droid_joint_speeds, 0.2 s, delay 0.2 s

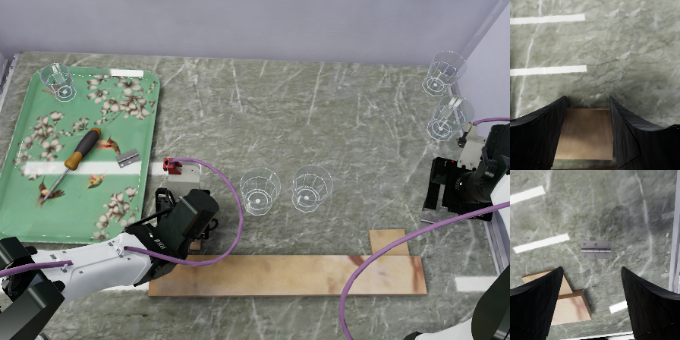R joints -24 94 64 -39 -4 -9, 310 -435 70, 34 -8 -94, -23 -97 0, 71. L joints -46 97 42 6 -30 -32, 308 96 19, 75 -4 -66, -4 -100 1, 50. Camera -5 3 856, 45 -5 -89, -1 -100 6

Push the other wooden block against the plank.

[0.00, 0.00, 0.00, 0.00, 0.00, 0.00, 0.18, -0.02, -0.02, -0.01, -0.02, 0.00, -0.01, 0.42]
